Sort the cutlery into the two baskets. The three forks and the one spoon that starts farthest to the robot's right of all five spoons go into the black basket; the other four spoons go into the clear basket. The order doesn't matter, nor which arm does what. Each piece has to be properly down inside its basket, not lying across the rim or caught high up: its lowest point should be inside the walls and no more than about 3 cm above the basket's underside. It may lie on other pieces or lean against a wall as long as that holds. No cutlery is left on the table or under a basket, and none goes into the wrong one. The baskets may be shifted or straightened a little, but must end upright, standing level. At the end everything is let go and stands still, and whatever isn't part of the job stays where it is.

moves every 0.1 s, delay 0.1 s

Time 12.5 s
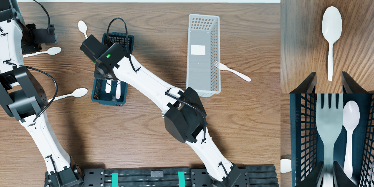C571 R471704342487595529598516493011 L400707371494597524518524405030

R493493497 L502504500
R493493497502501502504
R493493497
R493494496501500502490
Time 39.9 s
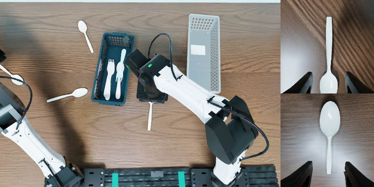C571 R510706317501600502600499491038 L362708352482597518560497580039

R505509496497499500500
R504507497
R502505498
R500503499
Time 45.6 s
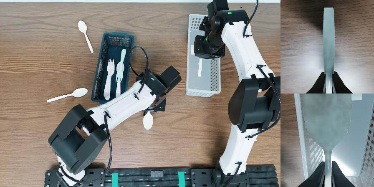C571 R556699355489599509599512490008 L509713312500599512599501490008

R503502500 L502500503
R503501500 L501496503
R504502500 L502494504
R503501500 L502494504
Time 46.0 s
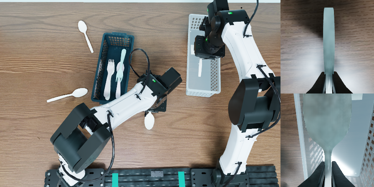C571 R556699355489599509599512490008 L510715313500599513599501490008

L502494504
L502494504
L502494503
L502494502
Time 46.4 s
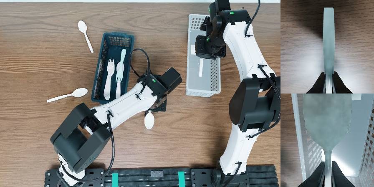C571 R557699355488599509599513490008 L509715313500599514599501490008

L503495502
L503495502
L502495502
L502495502
L502495502
L502495501
L502495501
L502495502
L502496502
L502497501
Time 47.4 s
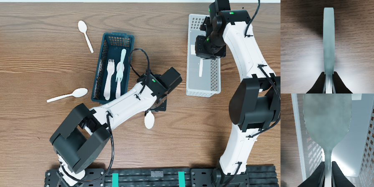C571 R557699355488599508599513490008 L510714313500599515600501490008

hold
hold
hold
hold
R500516500500500500492 L500521500
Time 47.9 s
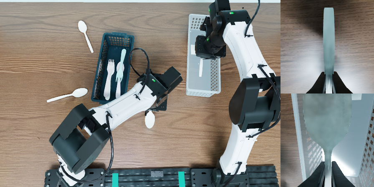C571 R557699355488599508599513490008 L510713314501599515600500490008

R500533500500500500492 L500541500
R500548497499500500493 L493550495497499503500
R500554496 L485555488494499507500
R501546495 L485544487493500507500
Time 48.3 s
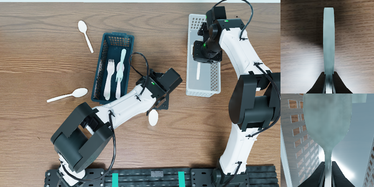C571 R557711357488599510599513491007 L513718317507597521599495490008

R501535495 L486532488494500507500
R501516498 L488508490495500506515
R500505500 L489492491495500506515
R500484501501500500516 L483469501497497505510
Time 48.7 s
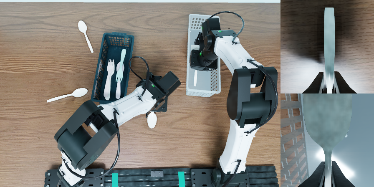C571 R557722355488599508599513490007 L511722315504598518600498491018

R500468501501500500516 L482447517501496501500
R500446504502500500512 L472439536505493499500
R500425514507500501500 L460444549507492499500
R496414515509500500500 L450459553506492501500
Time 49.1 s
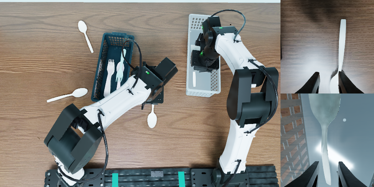C571 R557717351489599500599511489022 L505705321502598519600498498023

R492409510510500500500 L445470552504493502500
R479422497510500499500 L443476554504493502500
R467436486509500498500 L443481555504493502500
R452457470506500496516 L443491556503493503516
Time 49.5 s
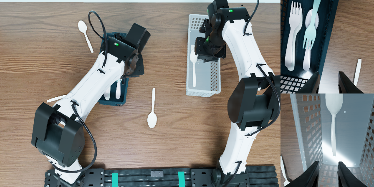C571 R554697351489599501599511490022 L488690340502596529599495512023

R446472463505501495516 L442503556501493504516
R448490455502503494507 L441514556499493503508
R451501455501504494500 L441517556499493502500
R454510457501505494500 L442522557499493501500
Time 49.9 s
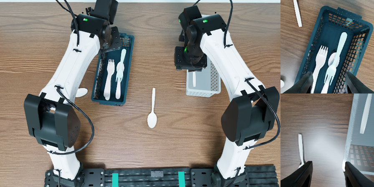C571 R536693337492600499600507494038 L469683362498592538597492524039

R455513458502505494500 L444527557499494500500
R459513462503505495500 L448539553498495499500
R463513465503506496500 L452549550497496498500
R471510473504506497500 L464559539496498498500
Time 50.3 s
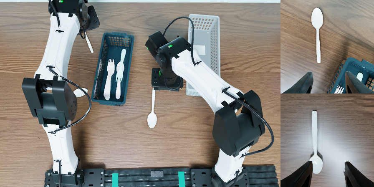C571 R519702323499600495600501495038 L449684382492589544593491535039

R477509479504506498500 L475564529497499498500
R485505487504505499500 L488560515496501498500
R491504492504504499500 L495555504494501498500
R496499497504503499500 L497550495491502498500
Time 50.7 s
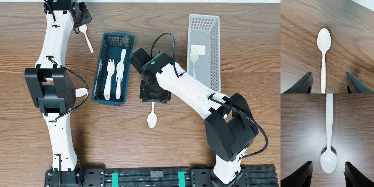C571 R512708316500600495600499492038 L441693393491587549592488538039

R498496499504501499500 L497545493490502498500
R499494500504501499500 L497541493491502499500
R499494500504500499500 L497539493492502499500
R498494500504500499500 L497538493491501499500
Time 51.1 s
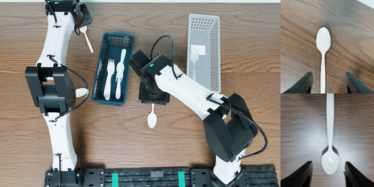C571 R511709315501600496599499490038 L441696394492587549592487538039

R498494501504500499500 L497536492491501499500
R499494501503500500500 L497529494493501499500
R500494502 L498520495495501499500
R500494501 L499509497
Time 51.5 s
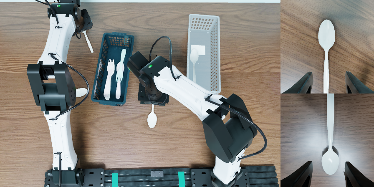C571 R511709315502600497599498490038 L441704392493590543592489538039

R499495501 L501503499
R499497500 L501501499
hold
hold
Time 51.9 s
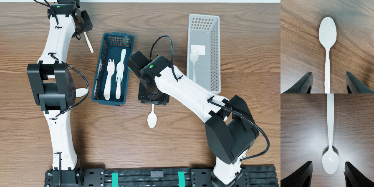C571 R511708315501600499599498490038 L441705392493590543592489537039

hold
R502513501500499500500 L503520497496500500500
R504527502500498500500 L506539495492501500500
R507541500499496499500 L506553497490501500500
R509548500498495498500 L506556499491501500500
R509545498496496497500 L506540504496501500500
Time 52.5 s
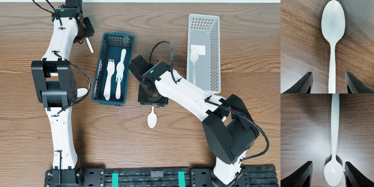C571 R510713316498600502600502491038 L440715391493593536592492538039

R510541496495497496500 L506520510
R509531497496499496500 L505506511503501500500
R508525499496499497500 L505507507
R508519499496499497500 L506506506
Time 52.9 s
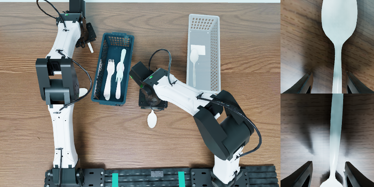C571 R511723316498600502600502494038 L440726390493595531592494539039

R508516499496500497500 L506506505
R508514499496500497500 L506507504
R507514499496500497500 L506507504
R507514499496500497500 L504507502500501500467
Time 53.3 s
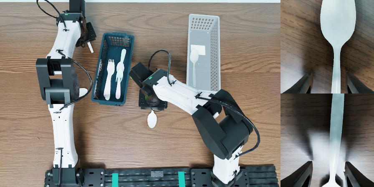C571 R511725316499600502600502494038 L440725391493594532592493538039

R507513499497500497500 L503506501500501500467
R506509500 L504506499499501499487
R504506500 L504505498
R504506501 L504505498
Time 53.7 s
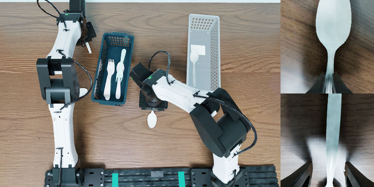C571 R511726315500600500600500494038 L440726392493594533592494538009

R504506500 L504505498
R504506500499500499468 L504489501502501499500
R504506500498500499468 L503472502504501500500
R502498501498500499487 L502444503510501500500
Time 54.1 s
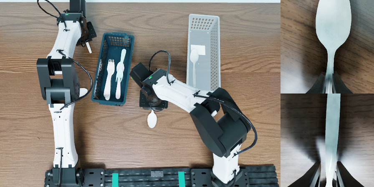C571 R512726316500600501600500494013 L440726392493594533592493538009

R500490501 L502416503515501500500
R501473505 L505392500517501500500
R501457509 L504370502520502501500
R505442521503500502500 L515375484515503501500
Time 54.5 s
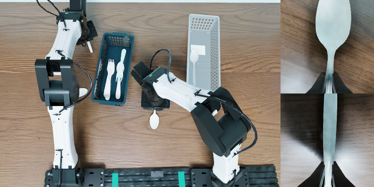C571 R514724314504600496600496494008 L443718390495594535593491536009

R511433528505500502500 L527389469511505501500
R519431537508500503500 L540414452505507501500
R525435541509499503500 L546437440500508501500
R533443542508499502500 L546456435499508501500
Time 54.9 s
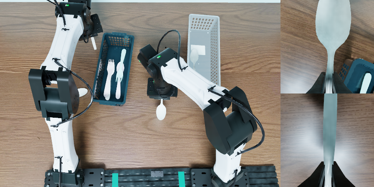C571 R521709321507599493599493492008 L455697378498594535596492527009

R537449543507498501500 L545466434500507501500
R541457543507497499500 L543471435503506501500
R542467543506497498500 L543472437507506500500
R545478542505497497500 L542476440510506499500
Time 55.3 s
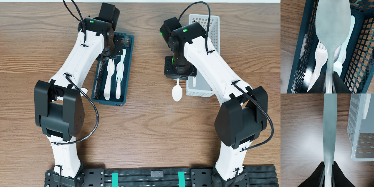C571 R535695334507600497599493489008 L475699354501597523599496513009

R546483543504497497500 L541481441511506498500
R547488542504496497500 L539487443511505498500
R547492542504496496500 L538492445510504498500
R542501536503496496500 L536496449510502498500
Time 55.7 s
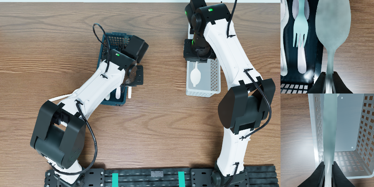C571 R552692348510600499599490488008 L493704331506597523600494497009

R537507533502496497500 L535499452511501498500
R526513524500497498500 L527499463511498497500
R518516518499497498500 L521498473510496497500
R508513511 L511493489510494496500
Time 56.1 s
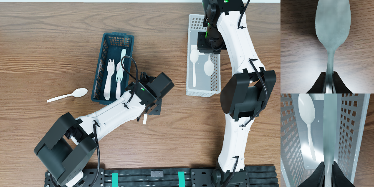C571 R564697357513599498599487489008 L508714310507597522599496485009

R503509508500498499500 L505492500510493496500
R500501507 L499488507509493497500
R500498505 L497484510509494497500
R500495505 L497482511508495497500
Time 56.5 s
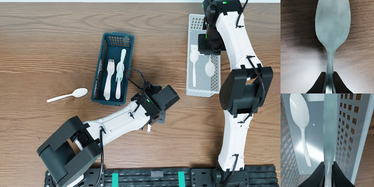C571 R566702358514599495599486491008 L511718306509597524599495486009

R500494505 L496481511508495498500
R500494505503500500500 L497480511508495498500
R500494505 L497480511508495498500
R500495504 L498481510507496497500
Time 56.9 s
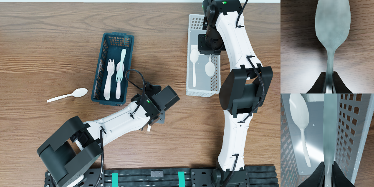C571 R566702358514599495599486491008 L510718307508596526599495488009

R500496503 L499482507505498497500
R500498501 L500486504504499498500
R500498501 L500494502
hold
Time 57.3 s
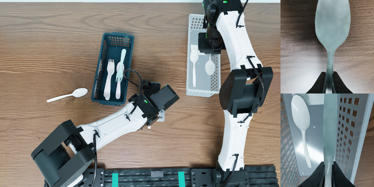C571 R566701359514599497599486491008 L510713309509595531599494490009

hold
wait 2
R500515500 L501520500499501499500
R500531500 L501540500
R501550492497501500500 L498547497
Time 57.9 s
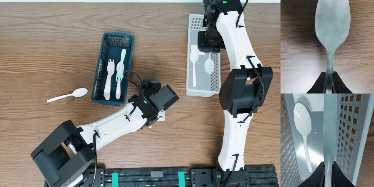C571 R566703362514599501599486490008 L511714310512593534599491490009

R501555488496501500500 L492549493495501504500
R501546487496501500500 L494533494495501503500
R501537486495500500500 L496520496496501502500
R501524487495500500500 L498498497497501502515
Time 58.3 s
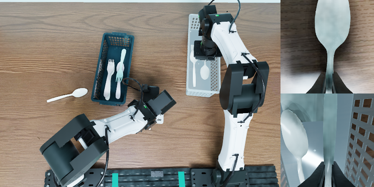C571 R566718362514599502599487490008 L511724310511593534599491490009

R501517488495500500500 L498482497497501502515
R500497488495500500515 L498456499497504502510
R500481488495500500515 L504431507500507498500
R498456490496500500510 L492425515501514498500
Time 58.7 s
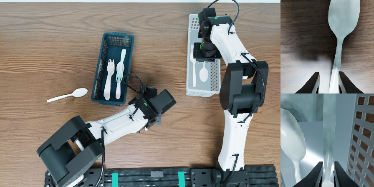C571 R566720360514599500599486490017 L506718306504596528599499490023

R494435498 L474434519499521501500
R479432490503500502500 L453455519496528506500
R464438479504500503500 L445468519494535507500
R445452463504501505500 L441480519493541507516
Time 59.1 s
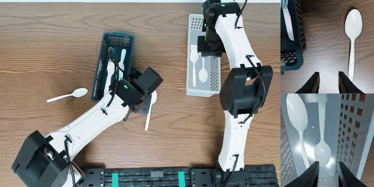C571 R565703357514599495599485491022 L493698312503597525597503476023

R432462457505501506500 L441486519492546507516
R428479446502502507516 L440493518492549506507
R429495443500503508516 L440497519492550505500
R432508441498505508507 L439504519492550503500
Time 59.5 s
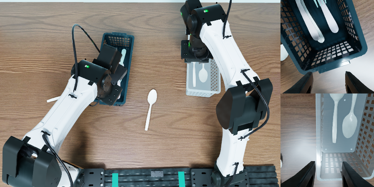C571 R545692344511599501599489494034 L469694317500599514583508445038

R433514440497505507500 L439511520490550503500
R438518442497506507500 L440519518490547502500
R442521443497506506500 L443523517491544501500
R455523450497506505500 L453525514492537499500
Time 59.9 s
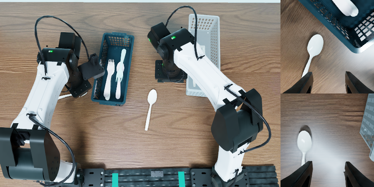C571 R523697329506600502600495495038 L446697323497600505556506417038

R465524456497506504500 L461526512494531498500
R480520467497506503500 L475524511496523498500
R489517474497505502500 L484521510498517498500
R495508482498504502500 L494515507498511498500
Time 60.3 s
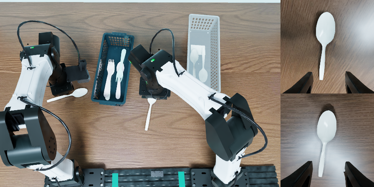C571 R512706319503600501600498492038 L433704325497600499533500406038

R498502484498502501500 L497511504498507497500
R499499486 L498509503498504497500
R499498487 L499508503499502497500
R499498487 L499508503499501497500
